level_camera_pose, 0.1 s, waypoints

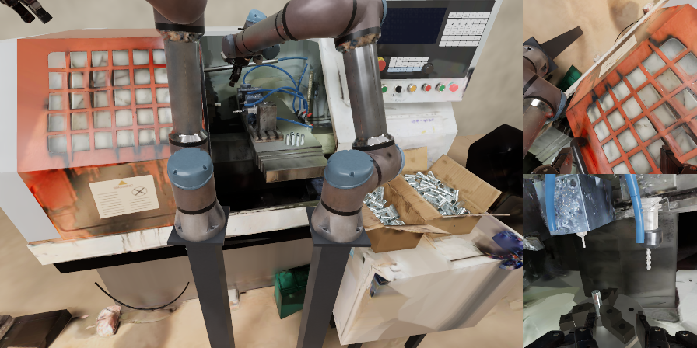R -141 281 1245, -42 85 32, 1 36 -93, 44. L -523 19 692, 27 87 41, -84 0 55, 88. Camera 732, 0 55 84, 100 0 0
R465570561458585532501536407044 L369505423527587541416500555088

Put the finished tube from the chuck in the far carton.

R453586576456586527517537409044
